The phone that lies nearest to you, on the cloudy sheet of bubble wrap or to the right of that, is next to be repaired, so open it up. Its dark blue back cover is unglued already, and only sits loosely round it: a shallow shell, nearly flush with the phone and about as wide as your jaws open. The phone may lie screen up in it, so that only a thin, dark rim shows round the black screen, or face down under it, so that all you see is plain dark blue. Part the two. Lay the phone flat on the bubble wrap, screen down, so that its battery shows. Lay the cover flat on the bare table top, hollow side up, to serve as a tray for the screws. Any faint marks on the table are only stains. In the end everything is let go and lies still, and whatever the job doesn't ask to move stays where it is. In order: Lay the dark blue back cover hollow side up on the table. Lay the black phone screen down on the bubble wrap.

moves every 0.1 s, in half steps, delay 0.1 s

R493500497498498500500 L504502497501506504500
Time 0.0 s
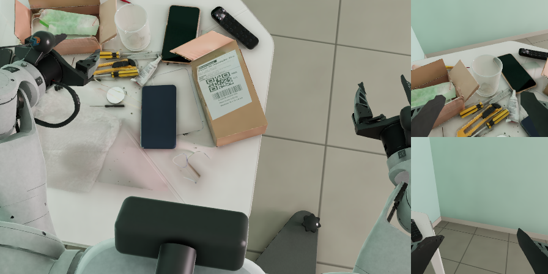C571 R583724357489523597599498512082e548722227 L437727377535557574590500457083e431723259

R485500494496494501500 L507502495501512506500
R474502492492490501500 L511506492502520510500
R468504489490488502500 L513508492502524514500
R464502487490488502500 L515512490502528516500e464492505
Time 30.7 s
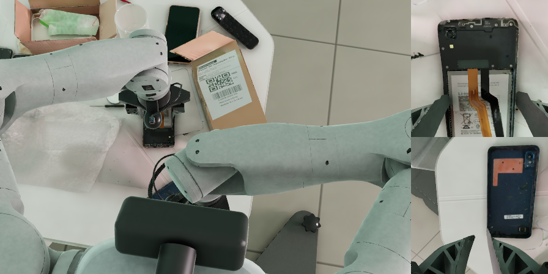C571 R498753302500600500442500581019e576671302 L473775356500600500400500497072e413671320

L500500500500500500487
L500500500500500500487
L500500500500500500487
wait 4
L500494500
L500488500
L493470495
L485454492
L472454490502490500490
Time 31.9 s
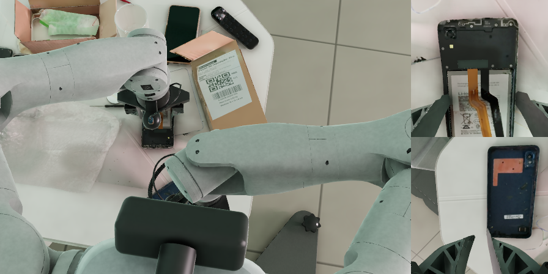C571 R498753302500600500442500581019e576671302 L471771354500600499400500497072e410669319

L464460489502480500490
L457468484500476500490
L457472484500474500490
L455478485500472500490
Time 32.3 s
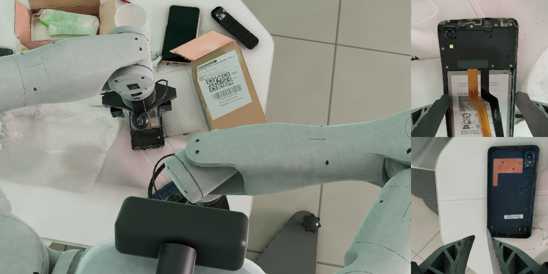C571 R498753302500600500442500581019e576671302 L464764351500600500402500481072e402666315

L453480483502470500490
L451486483502466500490
L453490483500464500490
L453494483500464500490
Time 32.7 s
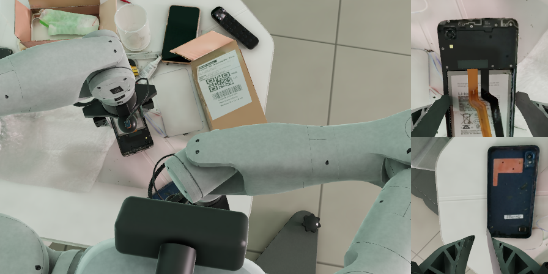C571 R498753302500600500442500581019e576671302 L455762348500600500409500458072e393664309

L453494481500466500490
L451494481500466500490
L453494483500464498490
L453496483500464498490
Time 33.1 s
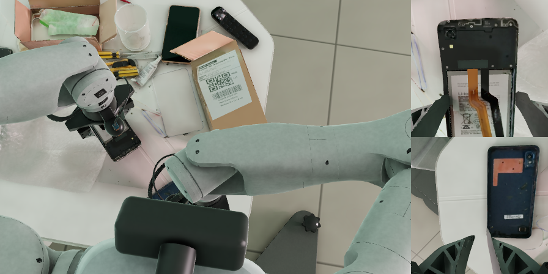C571 R498753302500600500442500581019e576671302 L445761344500600500423500436072e387662302

L451496481500464500490
L453496481500464500490
L455494481500464500490e471500454
L453494483500464500490e473500454
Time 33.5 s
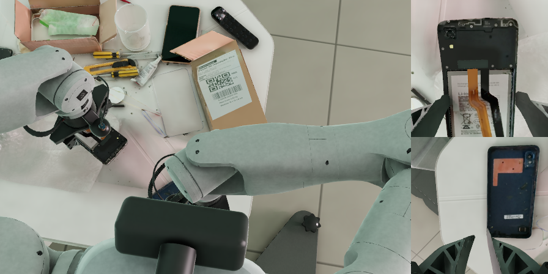C571 R498753302500600500442500581019e576671302 L436760341500600501442500418072e381661294

L452498477498464500490
L452500479500466500490
L457502482500468500490
L461508486500472500490
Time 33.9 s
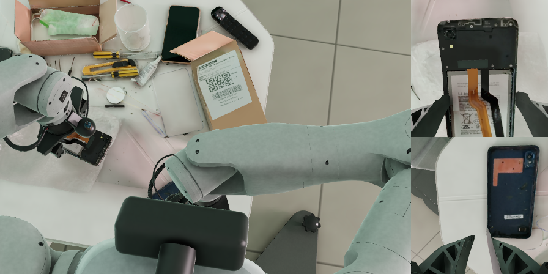C571 R498753302500600500442500581019e576671302 L427761337500600500464500407072e377660287

L466514487500474500490
L468518487500476500490
L468522487500478500490
L476526491500486500490
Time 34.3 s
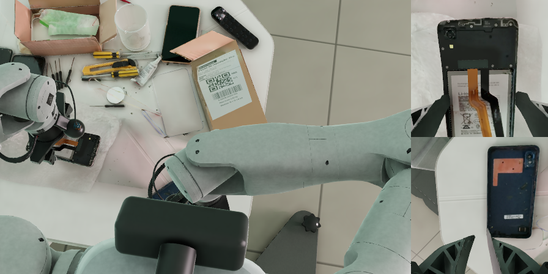C571 R498753302500600500442500581019e576671302 L421764334500600500481500402072e375660283

L485526494498492500490
L493522497
L498518498500498500490
L500512498
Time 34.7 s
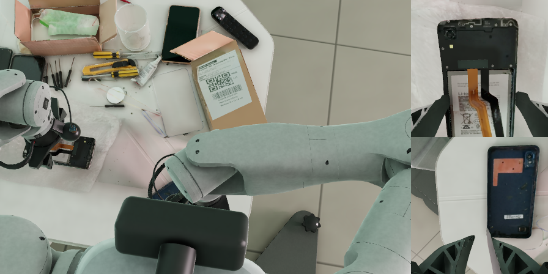C571 R498753302500600500442500581019e576671302 L419769334500600500485500401072e375660283

L500510498
L500512500
L500512500
L500512500
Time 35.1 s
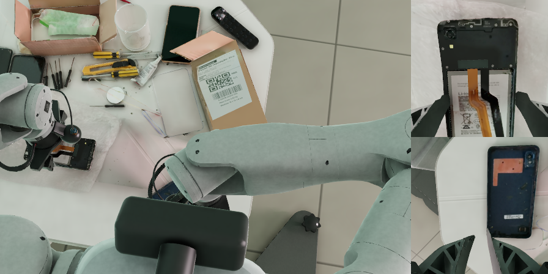C571 R498753302500600500442500581019e576671302 L419771334500600500485500401072e376661284

L500512500
L502506500
hold
hold
